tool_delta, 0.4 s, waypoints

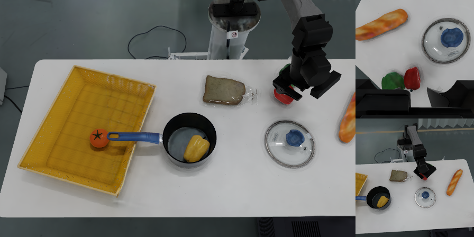R 379 759 468, 29 95 -12, -77 15 -62, 74. Camera 853, 0 91 41, 100 0 0

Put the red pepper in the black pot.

R487492572506498505499
